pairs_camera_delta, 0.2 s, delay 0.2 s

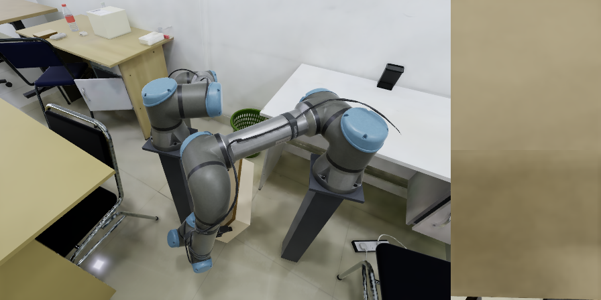R 5 428 1129, 75 13 65, 60 -55 -58, 88. L 66 138 1449, 70 69 -18, -45 61 65, 88. Camera 1314, 0 -70 -72

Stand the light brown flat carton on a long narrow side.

R: position x=+7 y=+15 z=-6 rotation rx=+0.7 ry=+3.3 rz=-1.3 grip=-1 | L: position x=+18 y=+17 z=-15 rotation rx=-0.3 ry=+3.2 rz=-0.9
